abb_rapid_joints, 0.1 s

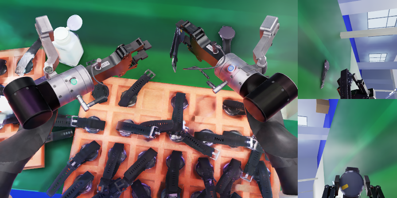R joints 15 15 -18 -93 106 24 -31, 559 -49 156, 73 59 -35, -19 -32 -93, 44. L joints -3 19 10 -103 -115 35 26, 488 46 185, 63 -74 -22, 10 -20 97, 30. Camera 155 7 769, 36 2 -93, 8 -100 0
T_ROB_R: MoveAbsJ [14.5,15.1,-18.4,-93.5,106.3,23.7,-31.0], vmax, fine, tool0;
T_ROB_R: g_MoveTo 44.0;
T_ROB_L: MoveAbsJ [-3.2,18.8,10.3,-102.9,-114.8,35.4,25.9], vmax, fine, tool0;
T_ROB_L: g_MoveTo 29.9;

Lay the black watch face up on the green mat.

T_ROB_R: MoveAbsJ [18.7,17.2,-21.4,-90.3,101.2,25.8,-31.4], vmax, fine, tool0;
T_ROB_R: g_MoveTo 0.0;
T_ROB_L: MoveAbsJ [-2.9,22.9,11.1,-104.3,-109.4,38.7,23.1], vmax, fine, tool0;
T_ROB_L: g_MoveTo 32.3;
